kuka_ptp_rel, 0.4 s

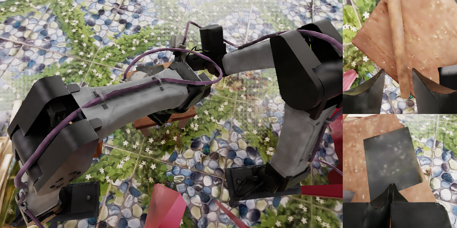R joints 18 127 66 19 -58 -36, 399 -36 273, 10 93 -35, 99 -12 -1, 0. L joints -59 129 99 -76 -28 -116, 240 16 287, 28 45 -85, 80 -59 -5, 39. Camera 59 3 832, 30 -7 -95, -9 -99 4

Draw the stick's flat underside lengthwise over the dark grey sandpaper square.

R: PTP_REL {A1 0.02, A2 -0.10, A3 -0.60, A4 0.85, A5 0.21, A6 0.40}
L: PTP_REL {A1 -0.15, A2 -0.23, A3 -0.40, A4 0.23, A5 -0.11, A6 0.14}
L: GRIP(40.2)
